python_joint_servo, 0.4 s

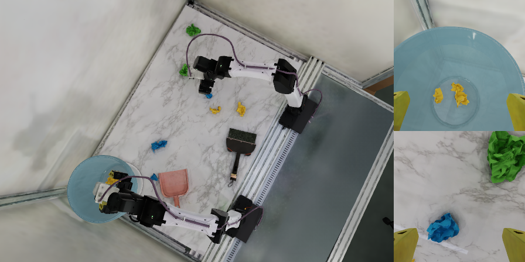R joints 15 120 99 -48 -2 -12, 468 -182 87, 31 9 -95, 37 -93 3, 84. L joints 14 114 129 -50 0 0, 535 429 349, 80 18 -57, 22 -97 1, 93. Camera 282 197 1344, 7 -12 -99, -87 -49 0
right.servo_j([0.259, 2.088, 1.720, -0.838, -0.030, -0.217])
right.gripper.move(0.084)
left.servo_j([0.247, 1.992, 2.260, -0.869, -0.005, 0.003])
left.gripper.move(0.093)

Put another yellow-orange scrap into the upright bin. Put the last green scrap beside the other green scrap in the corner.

right.servo_j([0.138, 2.339, 2.109, -0.875, -0.081, -0.227])
right.gripper.move(0.085)
left.servo_j([-0.004, 1.775, 2.043, -0.925, -0.098, 0.035])
